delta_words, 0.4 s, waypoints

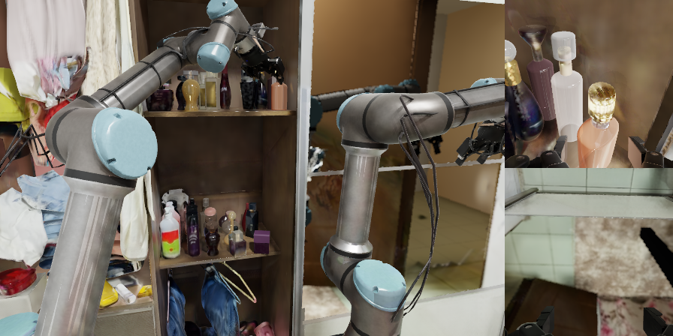R 742 217 1014, -11 88 47, -97 1 -24, 88. L 68 -57 1056, 49 57 65, 80 0 -60, 64. Camera 634, 0 22 97, 100 0 0

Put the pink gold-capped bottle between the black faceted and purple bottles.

R tipaway 0 L right 22 down 17 away 27 open 5
